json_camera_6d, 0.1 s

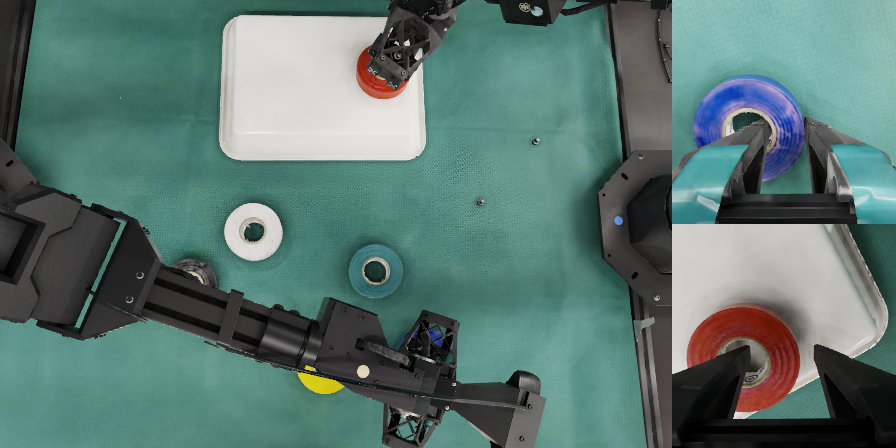R 76 -234 674, -25 5 97, 51 -84 17, 40. L 110 198 638, 21 27 94, -33 92 -19, 24. Camera 678, 3 -19 -98
{"right": {"position": [0.076, -0.234, 0.674], "rotation": [-0.822, -0.538, -0.186, 0.511, -0.842, 0.173], "gripper": 0.040}, "left": {"position": [0.110, 0.198, 0.638], "rotation": [0.921, 0.274, -0.279, -0.333, 0.923, -0.192], "gripper": 0.024}}

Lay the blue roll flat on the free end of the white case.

{"right": {"position": [0.076, -0.236, 0.667], "rotation": [-0.819, -0.538, -0.198, 0.511, -0.842, 0.171], "gripper": 0.040}, "left": {"position": [0.106, 0.193, 0.628], "rotation": [0.921, 0.270, -0.279, -0.329, 0.924, -0.192], "gripper": 0.008}}
